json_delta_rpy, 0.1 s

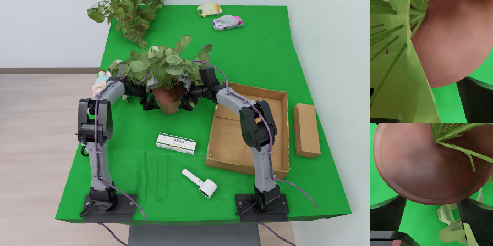R 466 16 85, 23 83 -50, 97 -26 1, 87. L 474 140 74, 16 -85 -50, -98 -18 -1, 87. Camera -168 14 974, 49 -1 -87, -1 -100 1

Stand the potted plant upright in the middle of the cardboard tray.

{"right": {"position": {"x": -2.0, "y": 6.9, "z": 1.0}, "rotation": {"roll": 0.3, "pitch": 0.0, "yaw": 0.6}, "grip": 1.00}, "left": {"position": {"x": -2.0, "y": -6.7, "z": 1.2}, "rotation": {"roll": -0.7, "pitch": 0.3, "yaw": -0.6}}}
